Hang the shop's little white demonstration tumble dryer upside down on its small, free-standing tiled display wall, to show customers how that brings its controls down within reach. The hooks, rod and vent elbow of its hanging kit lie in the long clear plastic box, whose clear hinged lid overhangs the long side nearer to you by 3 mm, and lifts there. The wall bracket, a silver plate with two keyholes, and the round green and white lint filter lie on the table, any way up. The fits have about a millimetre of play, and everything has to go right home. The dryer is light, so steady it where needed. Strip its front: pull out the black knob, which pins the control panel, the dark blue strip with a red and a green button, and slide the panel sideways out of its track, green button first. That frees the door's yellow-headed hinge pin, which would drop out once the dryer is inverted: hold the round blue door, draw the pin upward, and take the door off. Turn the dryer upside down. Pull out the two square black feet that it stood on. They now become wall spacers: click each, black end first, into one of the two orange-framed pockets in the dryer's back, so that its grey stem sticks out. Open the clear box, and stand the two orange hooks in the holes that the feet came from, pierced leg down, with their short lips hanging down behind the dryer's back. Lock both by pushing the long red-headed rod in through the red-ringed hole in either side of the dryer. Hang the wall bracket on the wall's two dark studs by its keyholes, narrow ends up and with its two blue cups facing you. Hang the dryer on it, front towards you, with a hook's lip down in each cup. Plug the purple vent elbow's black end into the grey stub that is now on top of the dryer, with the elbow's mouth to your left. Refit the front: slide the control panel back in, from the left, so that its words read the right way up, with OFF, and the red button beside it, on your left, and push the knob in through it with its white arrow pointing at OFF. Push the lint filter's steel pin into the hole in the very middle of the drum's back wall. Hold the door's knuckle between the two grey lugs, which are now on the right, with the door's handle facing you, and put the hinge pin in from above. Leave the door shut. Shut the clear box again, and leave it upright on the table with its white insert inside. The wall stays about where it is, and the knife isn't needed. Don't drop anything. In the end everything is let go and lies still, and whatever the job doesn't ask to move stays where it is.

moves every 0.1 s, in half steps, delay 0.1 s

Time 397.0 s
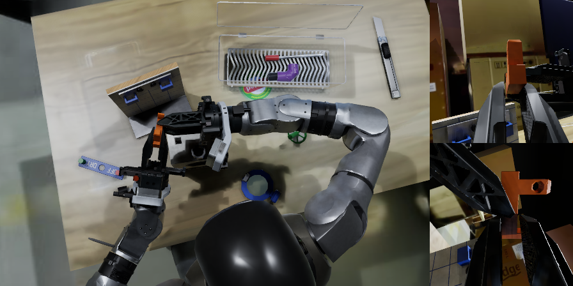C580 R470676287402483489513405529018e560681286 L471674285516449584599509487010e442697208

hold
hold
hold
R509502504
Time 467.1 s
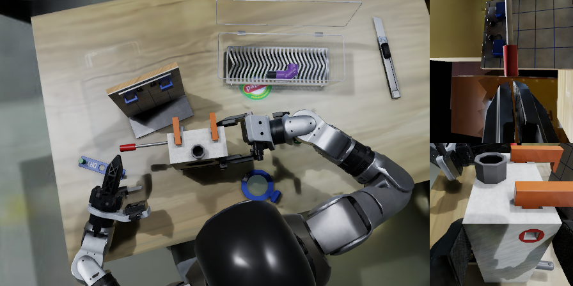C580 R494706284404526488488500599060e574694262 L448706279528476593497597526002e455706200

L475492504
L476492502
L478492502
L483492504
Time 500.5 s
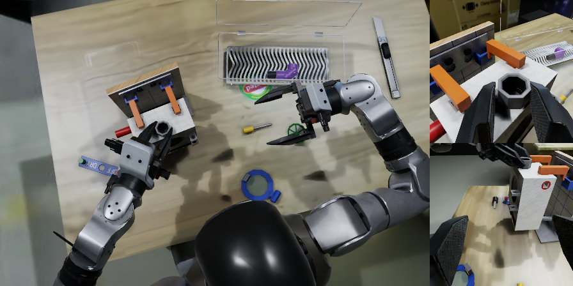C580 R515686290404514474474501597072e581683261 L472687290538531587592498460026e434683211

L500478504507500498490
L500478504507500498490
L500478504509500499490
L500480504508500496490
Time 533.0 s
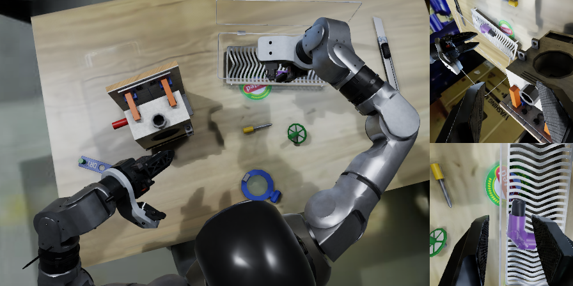C580 R527711322465594499502502600035e566667285 L473685275559559555430572498044e433681219

R507502515504504491500 L500502500512508519500
R507500515504502491500 L500502500510506514500
R505502515504502491500 L500502500511506515500
R507504515504504491500 L500500500511506515500
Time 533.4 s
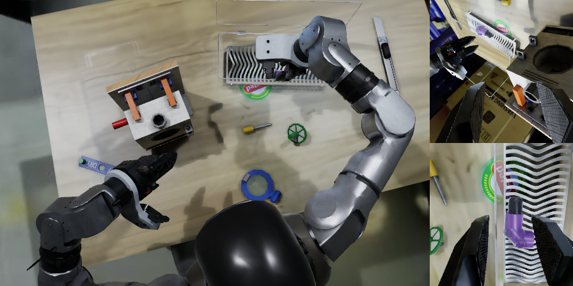C580 R527712323469595500504502600035e565667286 L473685275555562556424564505044e433680220

R507504515504504491500 L500500500513506518500
R507502515504504491500 L502500501513506518500
R506500513505502491500e492486505 L501502503511506515500
R505498510504502495500e495486502 L499500502507504509500
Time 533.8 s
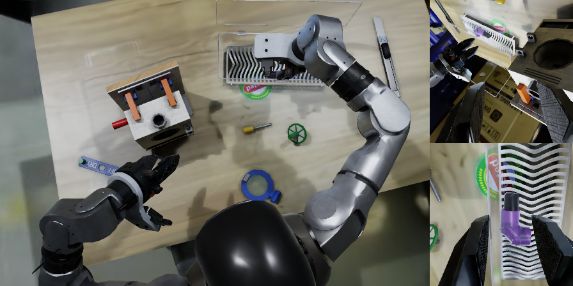C580 R528713325474597500505501600035e563667287 L474685275552563558419557512044e433680220

R502496507 L497500503
R500500504 L497500503
R500494506 L495500502
R497494507 L495500502
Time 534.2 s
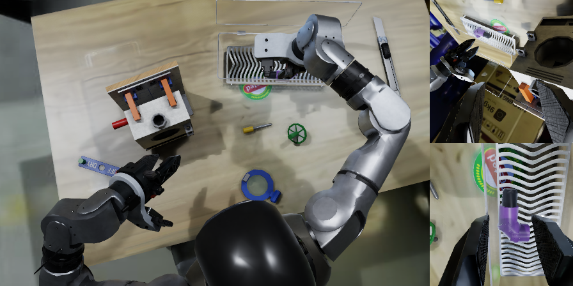C580 R529714325476597500506501600035e562666288 L474685275552563558417555514044e433680221

R498494506 L497500503
R497494507 L497500503
R497492507 L497500503
R497492507 L497500503
R498494506 L495500502
R498494506 L495500502
R498494506 L497500503
R498494506 L497502503
R495510509491506501490 L497502503
R493524512482510502490 L497502503
R495524513482510502494
R501520513492508499500
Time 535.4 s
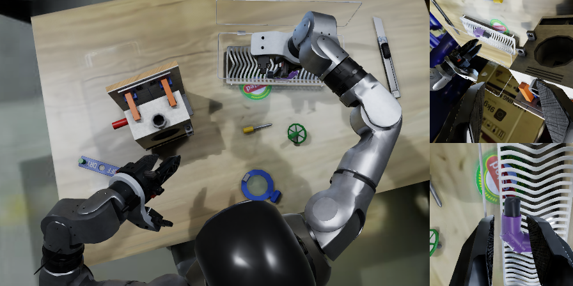C580 R527717325474596494508509599026e560667289 L474685275551563559417554515044e433680221

R501516509
R497516507501500498500
R500510506
R500508506
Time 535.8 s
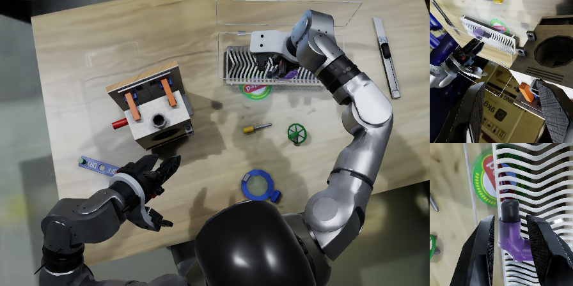C580 R527720326473596491511512599026e557669290 L474685275551563558417554515044e433680221

R500508506
R498512506
R498512506e494494504
R499512504e495492502
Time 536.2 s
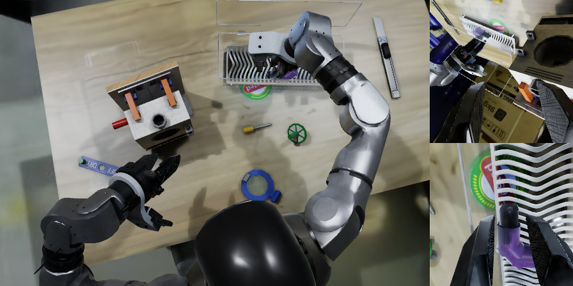C580 R526722326474596491511512599026e556670290 L474685275551563559417554515044e433680221

R497508501
hold
R499496504
R499496504
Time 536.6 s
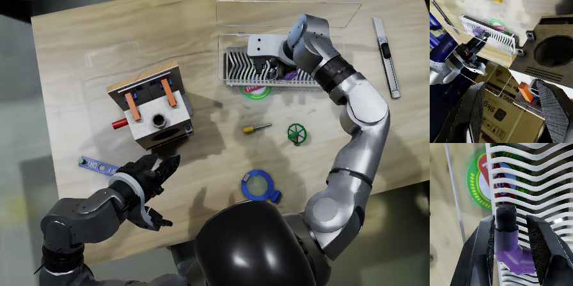C580 R526724326474596491511512599025e556670290 L474685275551563559417554515044e433680221

R500496506
R500496506
R500496504
R499494504
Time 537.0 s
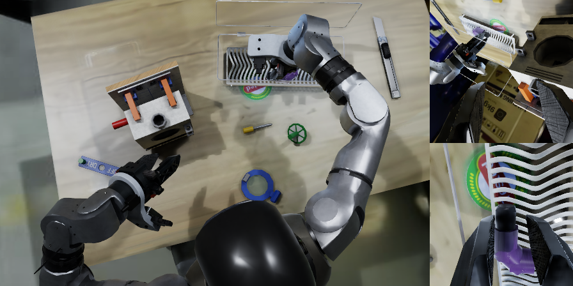C580 R527724326474596491511512599025e556670290 L474685275551563559417554515044e433680221

R499494504
R498494506
R498494506
R500494506
R498494506
R498494506
R497500503
R495504502
R495508502
R494508500
R494510500
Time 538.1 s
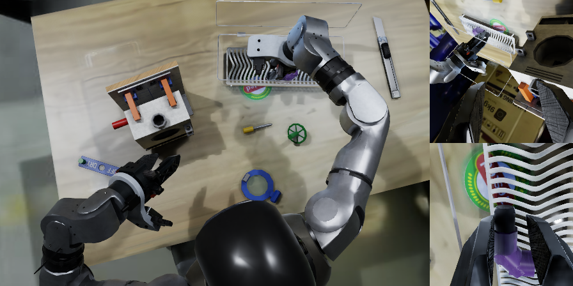C580 R527725326475596492511511599025e556670290 L474685275551563559417554515044e433680221

R492510499
R494506500
hold
hold
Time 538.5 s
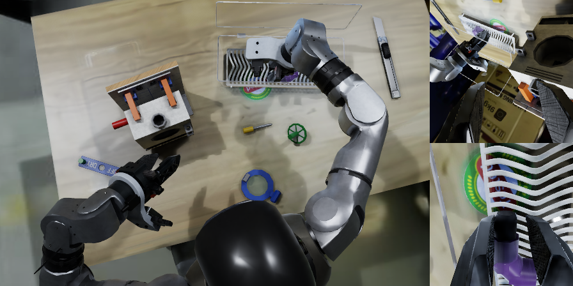C580 R526727326474596492511511599025e556671290 L474685275551563559417554515044e433680221

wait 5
R498502499
R497504497
R497504497
R497502497
R499502497497500501475
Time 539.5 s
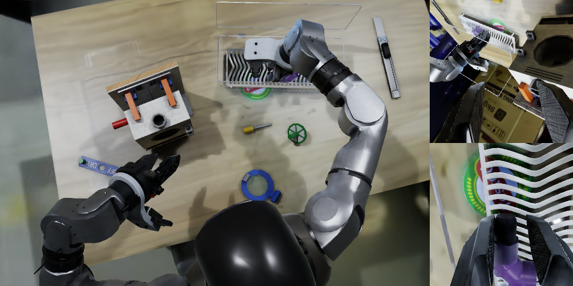C580 R525727326475596493511510599025e556671290 L474685275551563559417554515044e433680221

R500502496497500501475
R501502498498500499482
R501502498500500500482
R501502498500500500482
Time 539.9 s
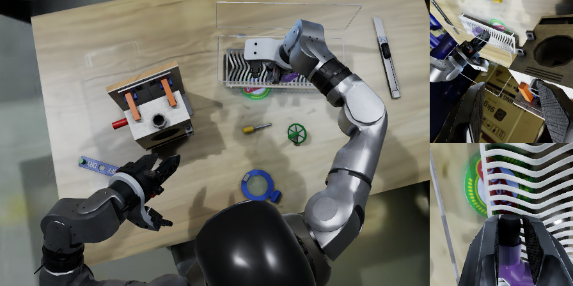C580 R525727325475596492511511599019e556671290 L474685275551563559417554515044e433680221

hold
hold
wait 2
R502490501
R502478501
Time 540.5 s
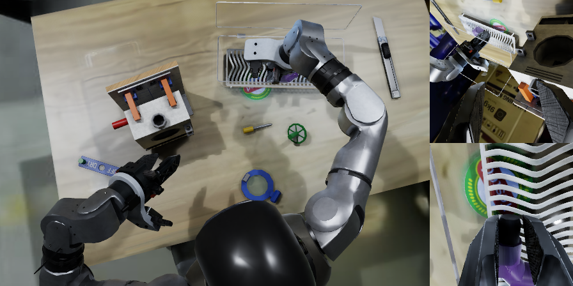C580 R525727325475596492511511599019e556671290 L474685275551563559417554515044e433680221

R501468503
R500462506
R500466506
R502466505
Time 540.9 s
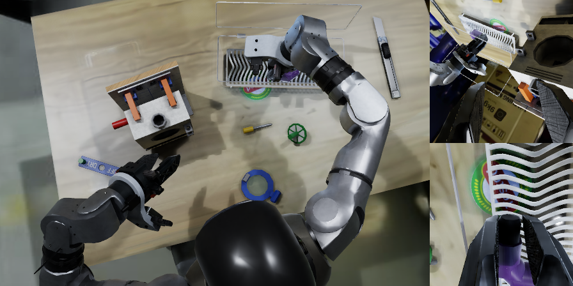C580 R525723325474596491511512599019e556669290 L474685275551563559417554515044e433680221

R502464507
R504462508 L502500501
R503462510
R505468508 L502502501
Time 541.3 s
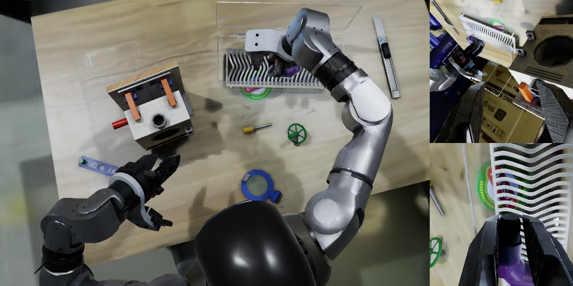C580 R524717325473596491510512599019e556666291 L474685275551563559417554515044e433680221

R502468505503498499490
R503466503504494501490
R501462503506490502490 L501502503
R497462501505488504490
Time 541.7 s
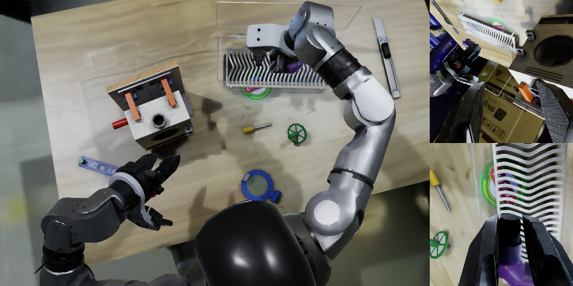C580 R525712326473596490509512599019e556664290 L474685275551563559417554515044e433681221

R494466493510476508490e514474492 L502502501499500497500
R489472485512466513490e524476488 L502500501
R489484485507474511490
R482488480506470513490
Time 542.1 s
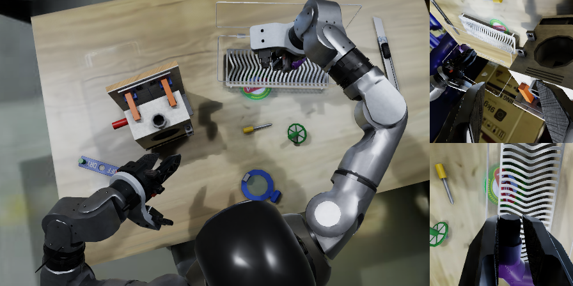C580 R524707324470595491495508600019e560660289 L474686275551563559417554515044e433681221

R485484482509466516490 L501502503
R483478477514458520490
R481476478516456521490
R481476478516456521490 L501502503
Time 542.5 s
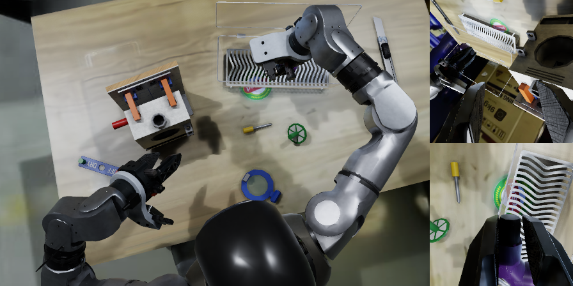C580 R523705320464593488475502597019e563660287 L474686276551562559417554515044e433681222

R479476477515456523490
R482476478517458523490
R481474478519458524490 L502500501501500498500
R481474478519458524490 L504500501
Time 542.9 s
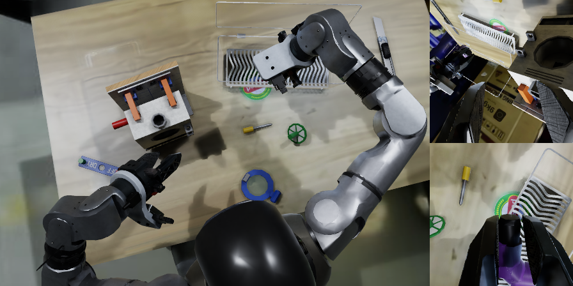C580 R521703316457589486452491587019e566660285 L475686276552563558417554515044e434681222

R481474476519458524490 L501500503
R483476477519460524490 L501500503
R485476477521460525490 L502502501
R485476477521460525490 L502502501501502498500
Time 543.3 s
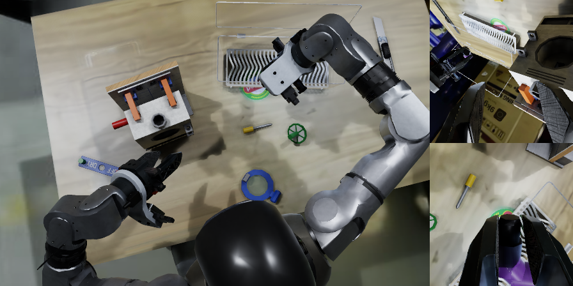C580 R518700312450585483435476572019e569660283 L475686276552562559418555515044e434682222

R485474477520460527490
R485474477520460527490 L502502501
R486476480522462527490 L502504501
R486478480522464527490 L503504503
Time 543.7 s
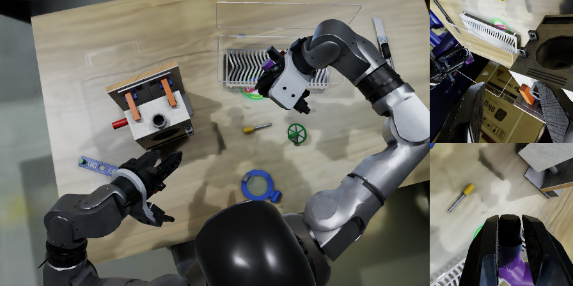C580 R516697307444580478424460551019e570660282 L475686277553562559418556515044e434682223

R484478479522464527490 L503506503
R487480478524464526490 L505506504
R487482478524464526490 L505506504
R488484476524466526490 L505506504
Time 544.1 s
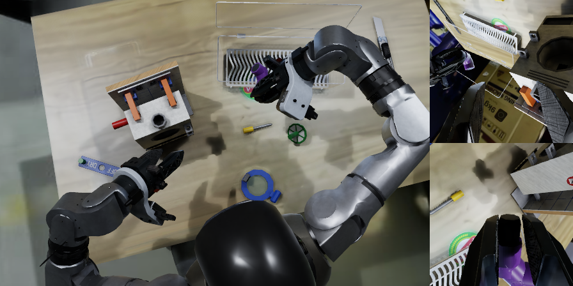C580 R514695303437573475423443528019e570662282 L476687277553561559418556515044e434683223

R485484477524466526490 L505504504
R486488475527466525490 L505504504
R484488475527466525490 L505504504499500502500
R484490475530468524490 L505504504
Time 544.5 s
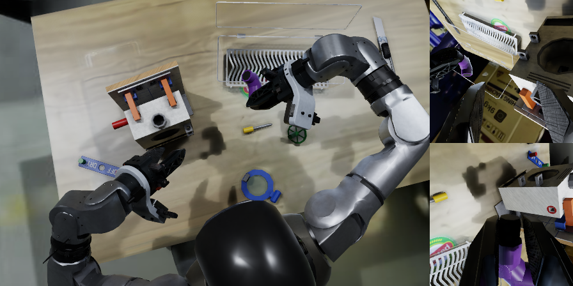C580 R512693298432567471429430503019e570663282 L476688278553562558419556515044e435684224

R482492474529470526490 L505504504
R487494482520480516490 L504504501
R485494482520482516490 L504502501
R482494480522480517490 L504502501
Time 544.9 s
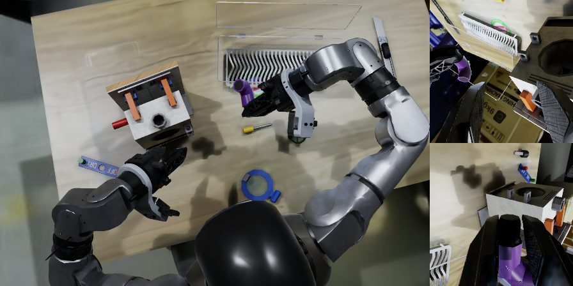C580 R509692295429563470439423483019e570666282 L477689279553562558418556514044e435684225

R482496480522482517490 L504502501
R481496482525484514490 L504502501
R479498482526486512490 L504502501
R476500478527484514490 L503502503501500503500
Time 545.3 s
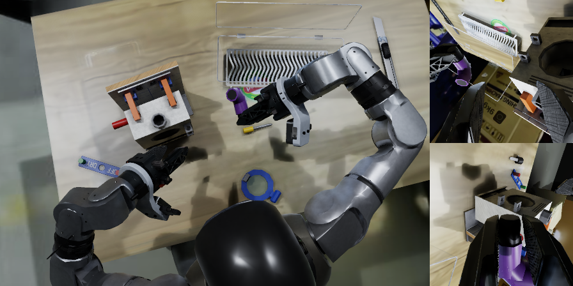C580 R506693291427561469448421467019e570669282 L477689279553562558419556514044e435685225

R474502479526486512490 L504502501
R475504482526490510490 L504502501
R474504484527492508490 L504502501
R476504485523494507490 L504502501
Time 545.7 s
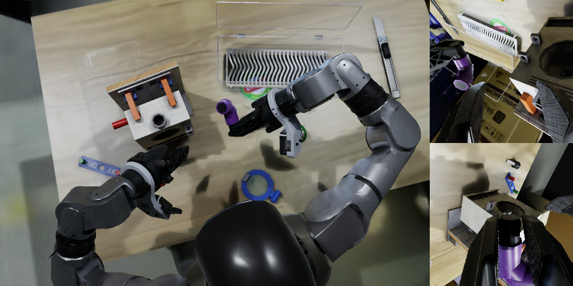C580 R502694287426561472456424452019e569674282 L478690280552562558418556514044e436685226

R476504485521494506490 L504502501
R476508485520496503490 L504502501
R474512484521496501490 L504502501
R473512486523498500490 L504502501500500504500
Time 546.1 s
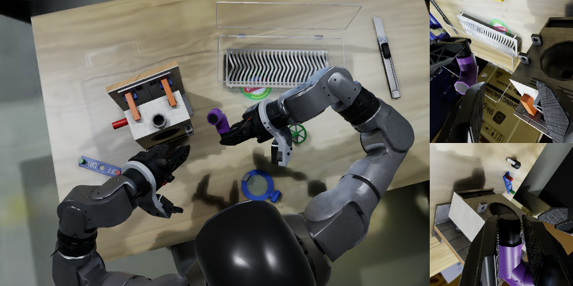C580 R498695284425562477460430441019e568678282 L478690280552562558418556514044e436686226

R481510489517498500490
R481510489515500499490
R478510490516500497490 L503500499
R477512487516500497490 L504500501
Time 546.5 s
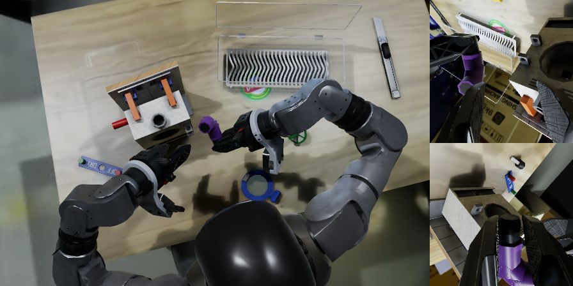C580 R494697282426565483461437433019e566680282 L478691280551563558418555513044e436686227

R479512488516500497490
R483512489513500499490
R482510491513500499490 L502502501
R488508493510500497490
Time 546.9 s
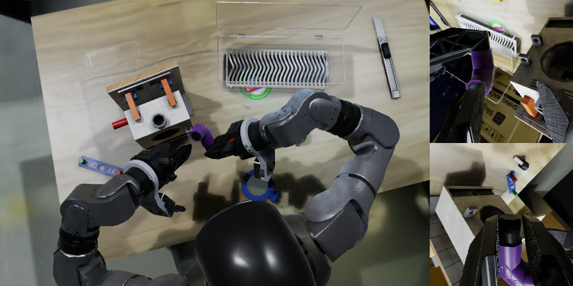C580 R491699279426567488461444427018e564682283 L479691280551563558417555514044e436686227

R488508493510500497490
R489508494508502496490
R488508493507502498490
R489506496507502498490
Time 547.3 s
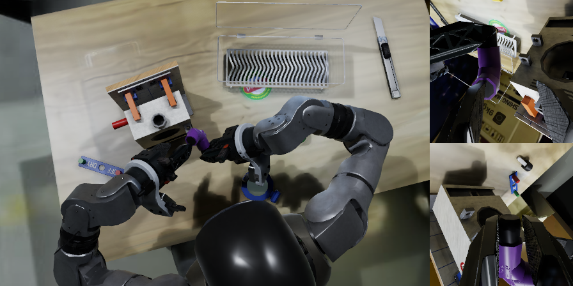C580 R489700278428568492459449424018e562683284 L479691281551563558417554514044e436686227

R489506496507500498490 L502500501
R489506494507500498490
R488506491507500498490 L502502501
R489504489506498500490
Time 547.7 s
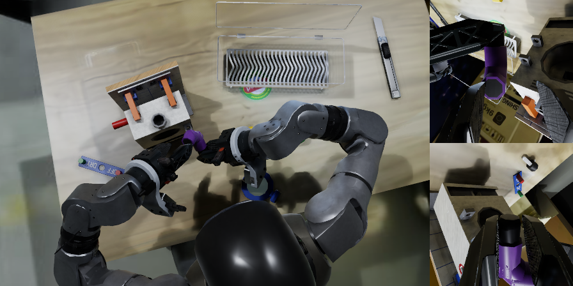C580 R487702279429570497457453423018e560684285 L479691281551563558417554514044e436686227

R487502489504498500490
R487502484504496500490
R487502484504496500490 L501500503
R485502482506494502490
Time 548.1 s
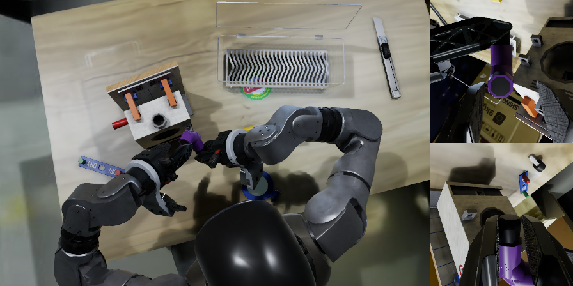C580 R486703279431572502454458422018e558685285 L479691281550563559417554514044e436686227

R485500477504492501490 L504500501
R487500478503492503490 L504498501
R496502499
hold
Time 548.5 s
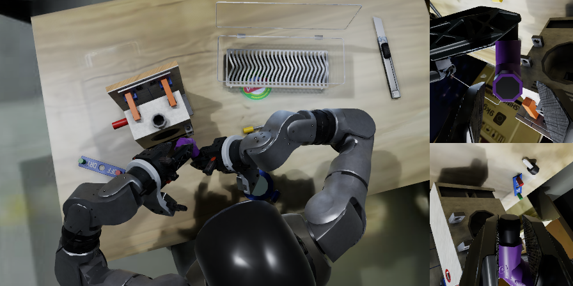C580 R484703276430571501457459420018e556685286 L479691281551563558417554514044e437686227

hold
hold
hold
L501502503499498502493
L505504504499496502493
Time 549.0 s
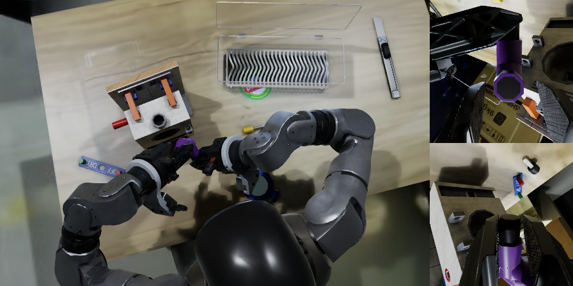C580 R484703276430571501457459419018e556685286 L480691281551563558417554514043e437686227

L507506505
L507508503500496504500
L507508503500496506500
L507510503498496506500
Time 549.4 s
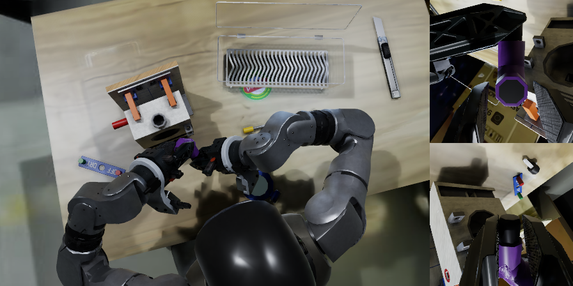C580 R484703276430571501457459419018e555686286 L481692282549564559416553512038e437687228

L507508503
L507508503499496504500
L507508505500496504500
L506504502e496492499
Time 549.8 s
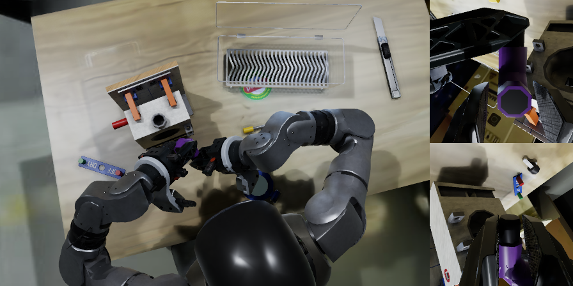C580 R484703276430571501457459419018e555686286 L482694282547565560415552509038e438687229

Le493490495
hold
hold
hold
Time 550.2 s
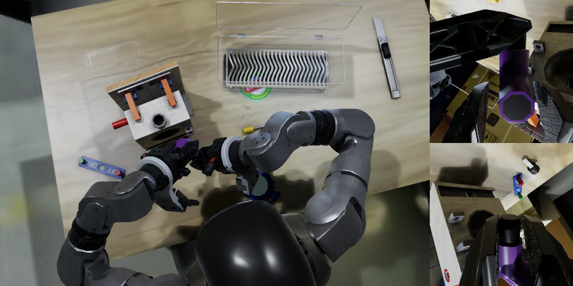C580 R484703276430571501457459419018e555686286 L482694283545566560415551508038e437687229

hold
L500500500499500502463
L500500500500500500463
L500500500500500500477
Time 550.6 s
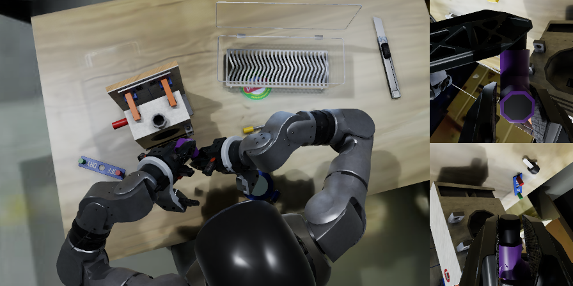C580 R484703276430571501457459419018e555686286 L482694283545566560414551509023e437686229

L500500500500500500479
L500500500500500500479
L500500500500500500479
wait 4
R500500500500500500514
R500502500500500500514
R500502500500500500512
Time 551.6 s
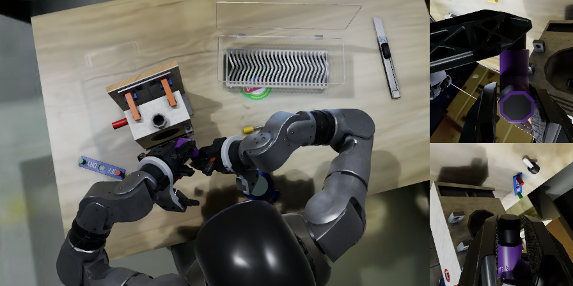C580 R484703276430571501457459420024e555686286 L482694283545566560414551509023e437686229

hold
hold
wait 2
R509490499
R518482498
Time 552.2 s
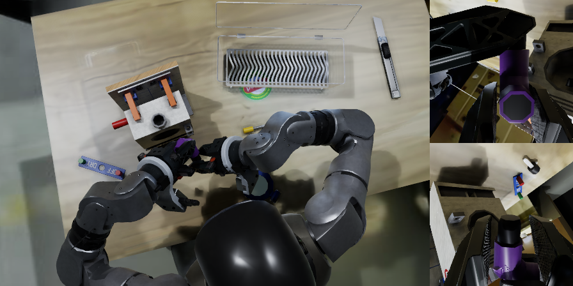C580 R484703276430571502457459419031e556685286 L482694283545566560414551509023e437686229

R524474498
R525470496
R531464497
R539456498
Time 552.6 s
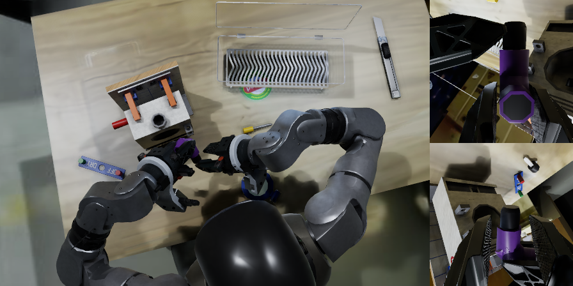C580 R488699276430571502457460419031e559682286 L482694283545566560414551509023e437686229

R527468495
R511482493
R500494494
hold
